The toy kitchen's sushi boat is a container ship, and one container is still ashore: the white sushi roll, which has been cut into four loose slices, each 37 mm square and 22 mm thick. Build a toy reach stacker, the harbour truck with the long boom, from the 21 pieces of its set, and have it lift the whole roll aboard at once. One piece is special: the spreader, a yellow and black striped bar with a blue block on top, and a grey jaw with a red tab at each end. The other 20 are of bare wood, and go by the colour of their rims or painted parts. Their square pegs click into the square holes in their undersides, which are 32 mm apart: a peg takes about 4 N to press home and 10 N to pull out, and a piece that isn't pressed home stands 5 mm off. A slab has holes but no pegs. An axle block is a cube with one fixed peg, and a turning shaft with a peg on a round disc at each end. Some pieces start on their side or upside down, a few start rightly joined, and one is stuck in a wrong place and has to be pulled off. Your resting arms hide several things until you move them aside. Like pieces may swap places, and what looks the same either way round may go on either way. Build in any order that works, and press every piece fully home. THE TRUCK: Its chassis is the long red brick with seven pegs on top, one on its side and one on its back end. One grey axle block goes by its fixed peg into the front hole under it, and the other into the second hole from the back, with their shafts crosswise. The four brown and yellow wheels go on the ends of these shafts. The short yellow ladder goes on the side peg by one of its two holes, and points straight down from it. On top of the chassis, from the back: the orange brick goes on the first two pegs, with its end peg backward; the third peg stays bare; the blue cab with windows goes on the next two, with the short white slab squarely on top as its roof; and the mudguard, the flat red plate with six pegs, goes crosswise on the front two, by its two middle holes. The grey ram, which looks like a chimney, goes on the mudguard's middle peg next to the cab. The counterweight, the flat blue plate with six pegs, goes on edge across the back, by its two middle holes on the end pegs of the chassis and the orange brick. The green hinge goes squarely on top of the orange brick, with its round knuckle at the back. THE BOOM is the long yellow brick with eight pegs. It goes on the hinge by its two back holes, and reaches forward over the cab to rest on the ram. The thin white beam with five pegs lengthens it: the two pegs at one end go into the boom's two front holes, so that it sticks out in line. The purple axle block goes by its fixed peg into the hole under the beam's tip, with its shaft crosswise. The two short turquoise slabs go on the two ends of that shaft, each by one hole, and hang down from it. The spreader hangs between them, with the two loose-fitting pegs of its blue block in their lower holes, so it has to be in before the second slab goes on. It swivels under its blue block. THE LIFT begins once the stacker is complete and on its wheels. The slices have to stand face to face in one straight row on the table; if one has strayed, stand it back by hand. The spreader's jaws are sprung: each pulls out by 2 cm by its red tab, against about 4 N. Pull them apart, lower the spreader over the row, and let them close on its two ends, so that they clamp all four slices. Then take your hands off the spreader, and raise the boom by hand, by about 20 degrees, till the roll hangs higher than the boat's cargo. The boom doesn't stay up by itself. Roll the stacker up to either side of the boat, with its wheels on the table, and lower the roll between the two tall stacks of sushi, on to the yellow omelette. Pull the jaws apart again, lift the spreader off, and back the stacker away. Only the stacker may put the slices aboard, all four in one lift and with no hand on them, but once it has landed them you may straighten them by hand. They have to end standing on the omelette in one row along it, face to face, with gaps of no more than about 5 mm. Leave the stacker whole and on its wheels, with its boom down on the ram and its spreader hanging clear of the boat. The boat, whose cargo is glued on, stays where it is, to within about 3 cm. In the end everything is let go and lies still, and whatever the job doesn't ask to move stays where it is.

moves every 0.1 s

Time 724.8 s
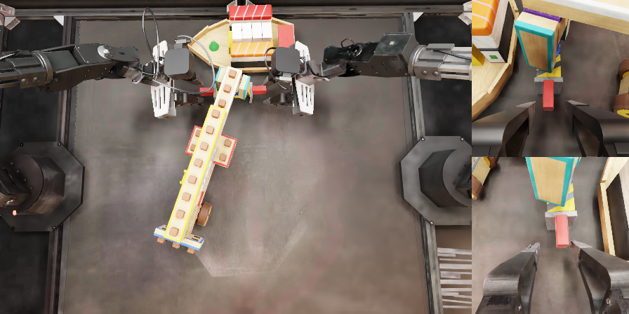C582 R520668308430572495494501600033 L484665308571571504496499600033

R520474503 L477481497
R522472504 L474480498
R523473503 L473481497
R520477503 L476484497
